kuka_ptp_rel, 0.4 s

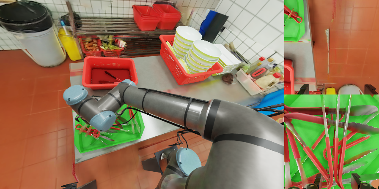R joints 125 -80 113 -114 -91 -95, 305 66 106, -12 -10 -99, -76 -63 15, 50. L joints 73 -126 111 -102 -82 -16, 373 362 435, 47 0 -88, -1 100 -1, 87. Camera 82 0 776, 47 -31 -83, -32 -93 17

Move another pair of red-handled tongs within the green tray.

R: PTP_REL {A1 -0.02, A2 0.66, A3 0.95, A4 -1.61, A5 0.00, A6 -0.02}
R: GRIP(49.6)
L: GRIP(87.4)
